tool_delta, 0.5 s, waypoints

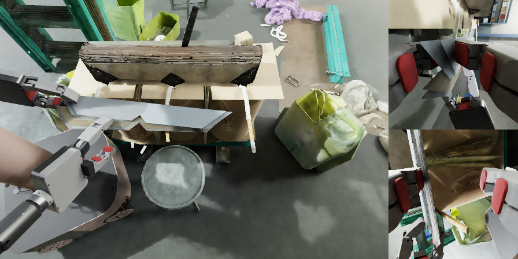R -316 629 294, 23 50 84, -19 87 -46, 106. L -424 580 407, 94 35 -5, 34 -94 -5, 11. Camera 1174, -3 89 45, 100 3 0

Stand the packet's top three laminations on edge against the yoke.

R503486476499500499501 L502499499501504498499
